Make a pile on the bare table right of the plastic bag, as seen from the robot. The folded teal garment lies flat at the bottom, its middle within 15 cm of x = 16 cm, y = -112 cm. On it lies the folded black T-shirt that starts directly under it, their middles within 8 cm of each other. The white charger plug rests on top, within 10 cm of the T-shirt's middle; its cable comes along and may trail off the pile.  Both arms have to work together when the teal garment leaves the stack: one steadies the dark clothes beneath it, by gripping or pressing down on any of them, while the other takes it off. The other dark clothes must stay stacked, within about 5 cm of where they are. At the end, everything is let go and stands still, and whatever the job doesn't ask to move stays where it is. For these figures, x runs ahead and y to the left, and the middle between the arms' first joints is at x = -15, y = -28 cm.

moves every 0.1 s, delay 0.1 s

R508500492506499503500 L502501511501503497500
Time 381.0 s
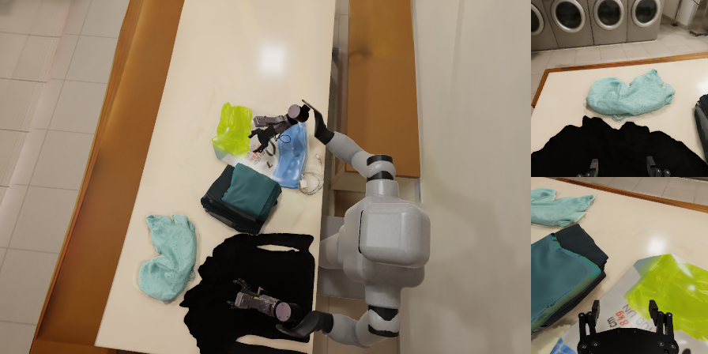C573 R484821384424559474471504595071e600803358 L465815226420557522526499597071e586809189

R516499483513497507500 L503503522502505494500
R521502478514496507500 L503502528503506494492
R522502479514497507500e540500482 L503501529503506494492
R521502479514497507500e541497481 L503502528503507494490e477494486
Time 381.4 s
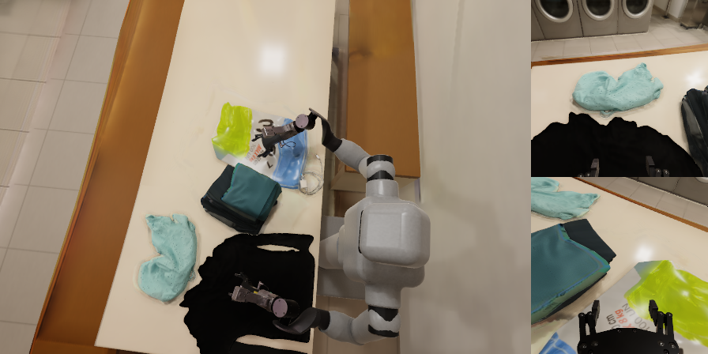C573 R490820378419555481468484593071e610804351 L467817234427562528532494595066e581809190

R523504477514496506500 L503502526502507494494
R522503477514496506500 L502503523500506494493
R522502478514496507500 L503502526501506494495
R522502477513496507500 L502502525501506494493
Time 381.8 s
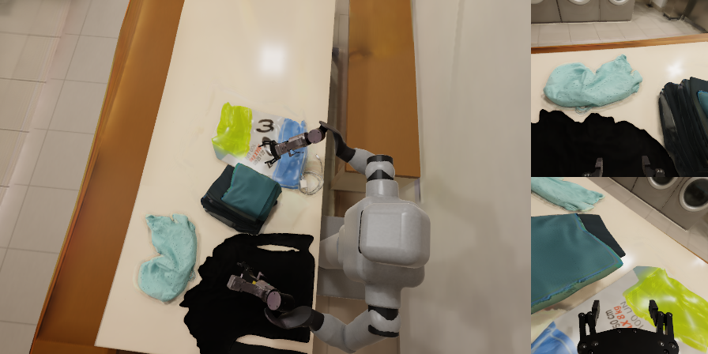C573 R498819369414549489466460585071e625803342 L469818246437568538539486591056e572807185

R522504478513497506500 L502502525502507494495e475490491
R521503478513497506500 L502502524502507494492e475490493
R522503477513496506500 L502502523501506494494
R522502477514496507500 L502502525501506494493
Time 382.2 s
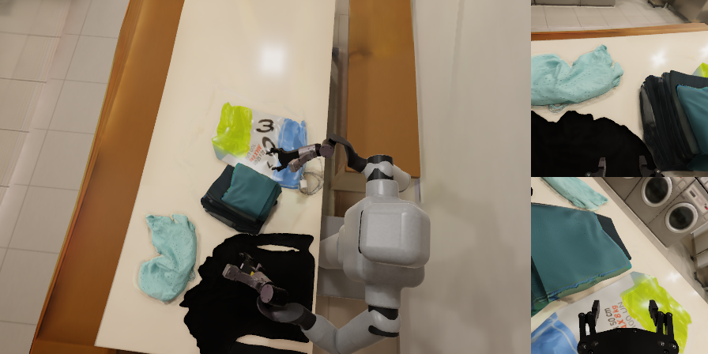C573 R506819361409541494468439572071e638797332 L470819256448572546546479586048e563803183

R522503477513497507500e533472488 L503502527502506494495
R522503477513497506500e532469495 L503503526502506494493
R523504476514496505500 L503503527502506494495e479491503
R520506476513496506500 L503503526502505495492
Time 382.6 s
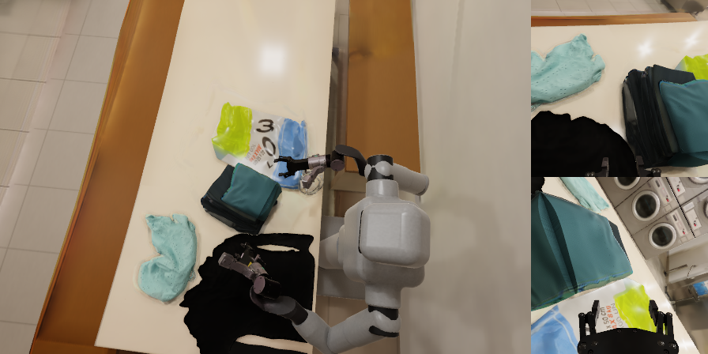C573 R514818353405531498473421555071e650787327 L472821267459575552551471581040e555801185

R518508477512497506500e518476498 L502504525501505495494
R515516478512499506500e513481505 L503506527501505495495e481491505
R513524475513498505500 L502506526501504497500e481489502
R508531476511500504500 L502508521500503498500
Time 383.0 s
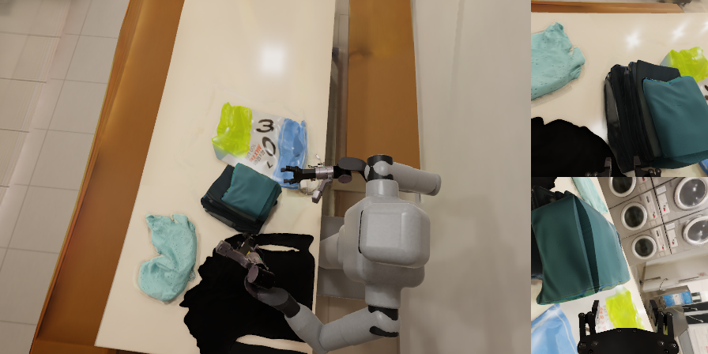C573 R520822344402521501480409535071e656780325 L474823278468576557554465577033e547798188

R503533479510501504500e495507505 L503508521
R500525484507501503500e495507515 L502505518501501499500e488492500
R499526482507500502500 L502506517e486488496
R498528482508501503500 L500508513
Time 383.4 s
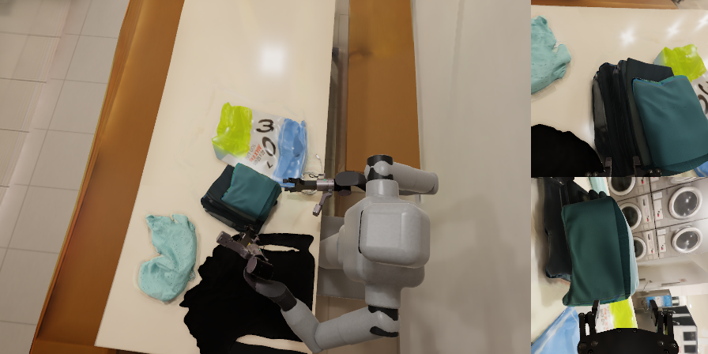C573 R521833337401515505486403521071e654782325 L475826286471576558555463575032e543796190

R498529484507502503500e487516505 L503508515
R498518490504501502500e491510513 L502504511e490492499
R498515489504499501500 L501503509e488489496
R499514491504500502500 L498504505
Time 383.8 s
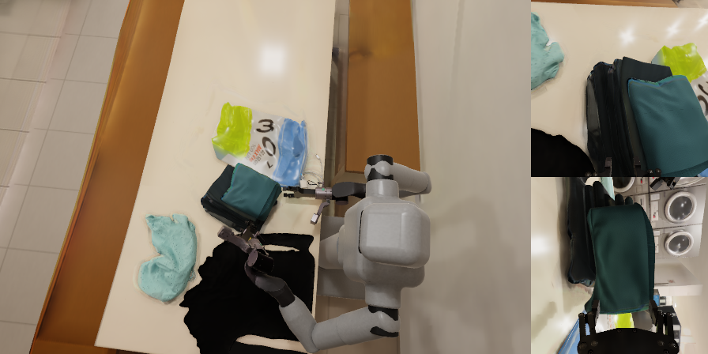C573 R521842332401511508490401512071e650787327 L476828291471576558555463575032e540794190

R499514492503501502500 L501504507
R499512494503501501500e492508508 L501503507
R499509494502501501500e493506512 L501502506e492492499
R499507493502499501500 L500501505e491491497
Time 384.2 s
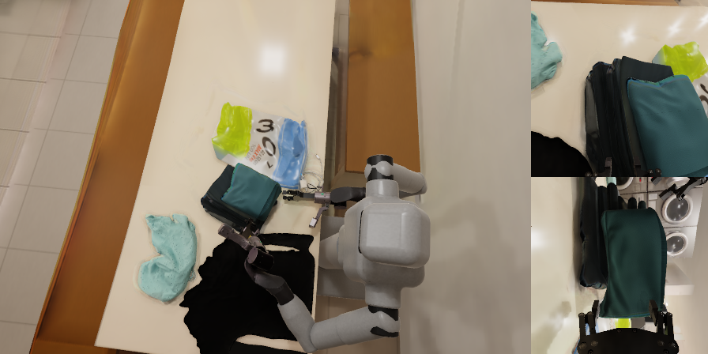C573 R521847329401508510492401507071e647790327 L476830294471576558555463575032e538793191

R499507495502500501500 L499502502
R499506497 L500502503
R499506496501500500500e495504505 L501502504
R499506496502500501500e494504507 L501501504
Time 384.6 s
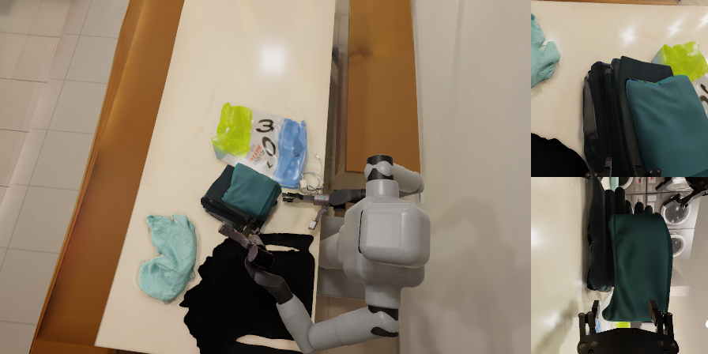C573 R521850328401507510493400505071e645792328 L476830295471576558555464575032e536791190

R499504497 L500500503e494494499
R499502498 Le494494498
hold
hold
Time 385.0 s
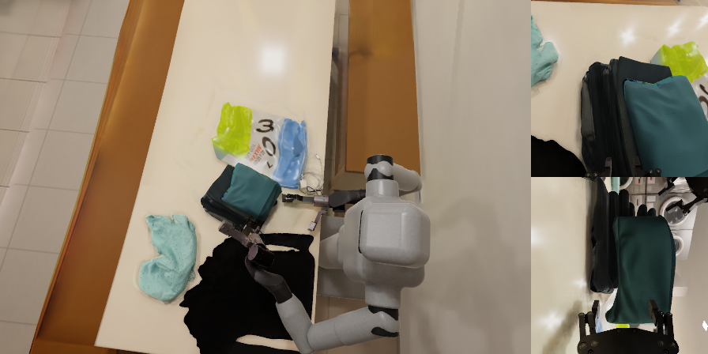C573 R520851327401506510494400503071e644793329 L476830296471576558555464575032e535790190

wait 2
R500501504494503500500 L502505503500501499500
R500501509487505500500 L504510507
R500500510485506500500 L505511509
R501501510485506500500 L506509510
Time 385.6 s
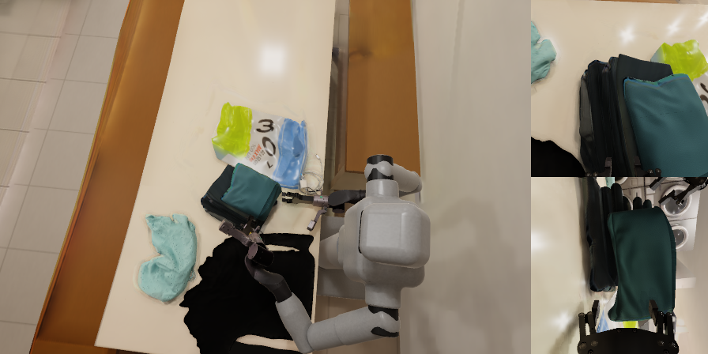C573 R520851329401508514495401516071e644793329 L476833297472576558555464575032e535790191

R501501509485506500500e501499504 L506508509
R501501510485506500500e500499507 L506506508
R500501508485505501500 L505505506
R500501508485506500500 L503505504
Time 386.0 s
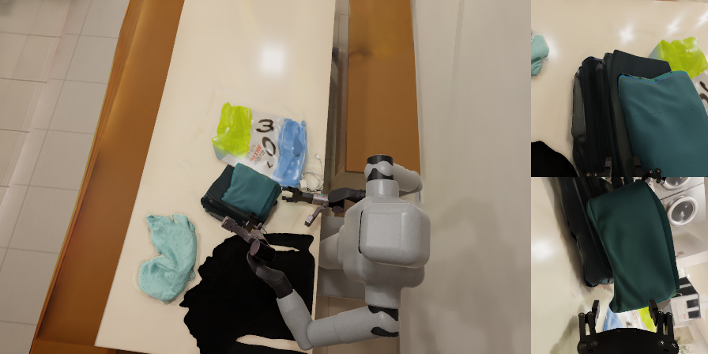C573 R520852333403511521498408538071e644793329 L478835301472576558555463575032e536791193

R500501510485506500500 L502506503
R501500510485506501500e501498504 L503507503
R497501511489505500500e498501508 L502507502
R491501508493502500500 L502507501
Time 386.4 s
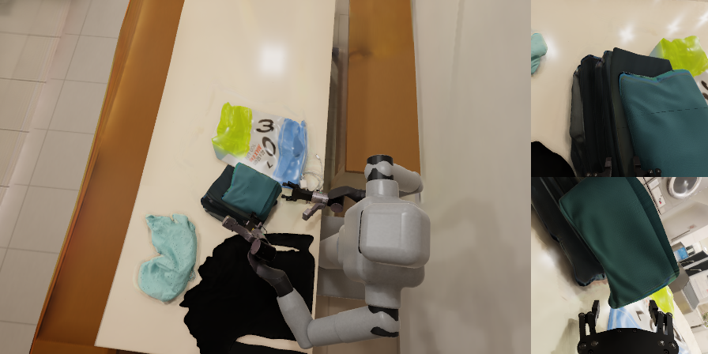C573 R520853338405516527502418558071e644793328 L478837302472576558555463575032e536792194

R486501508496501500500 L502506500
R484501509 L503505499
R487501507 L503504499
R490501506e492506509 L503504500
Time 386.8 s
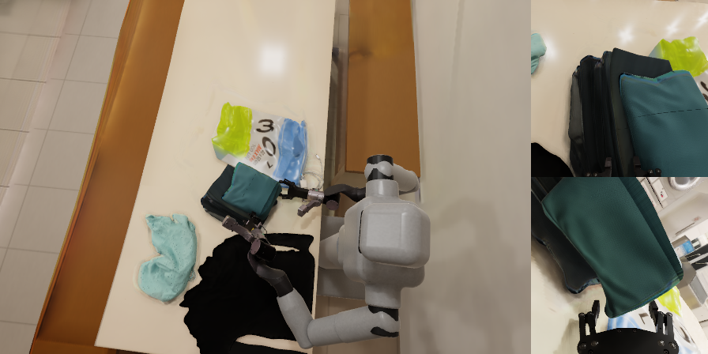C573 R515853340405518527503421562071e642795330 L478837302472576559556463574032e536792194

R491501506e493505510 L503504500
R491500503 L502504499
R493500502 L502504499
R494500502 L502504500
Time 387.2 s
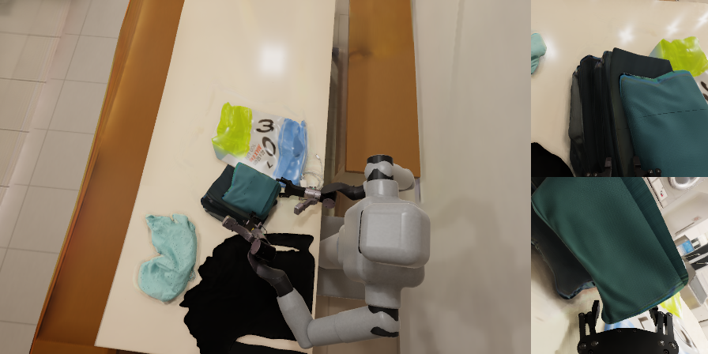C573 R512854342405518527503421562071e639796332 L478838302472576559555463575032e536792194

R494499503 L503504500
R494499504 L502504499
R495499504 L502503499
R497499502 L503503500
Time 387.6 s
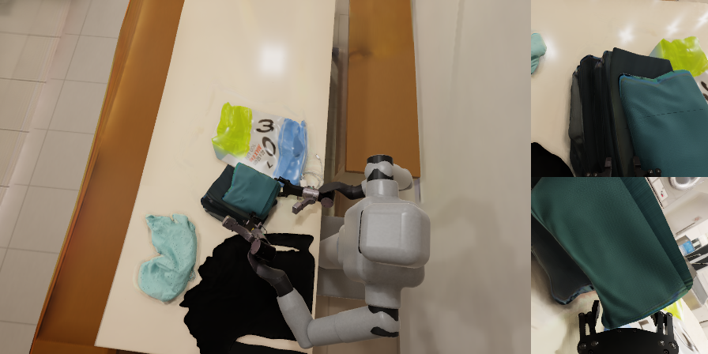C573 R510854343405518527503421562071e638797333 L478838302472576559555463575032e536792194

R498499501 L503503500
L502503500
L502504499
L502503499
